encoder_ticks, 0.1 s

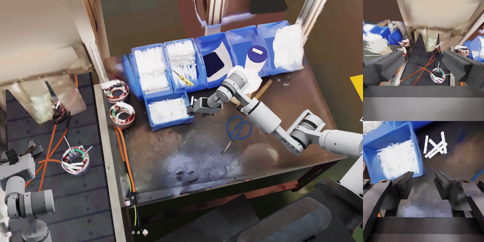R joints 131 -94 -89 -67 3 87 48, 646 -180 108, 30 9 -95, -43 -88 -22, 42. L joints 59 83 -91 -117 1 99 -17, 700 478 388, 76 0 -65, -3 -100 -3, 74. Torso joints 44. Base. Camera 108 180 1506, 35 -19 -92, -46 -89 0
3538,984,1035,1285,2086,3035,2597,42,2719,2990,1008,716,2058,3169,1858,74,44,0,0,2048

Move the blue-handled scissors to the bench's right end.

3452,960,1125,1194,2000,3145,2715,44,2719,2990,1008,716,2058,3169,1858,74,44,0,0,2049
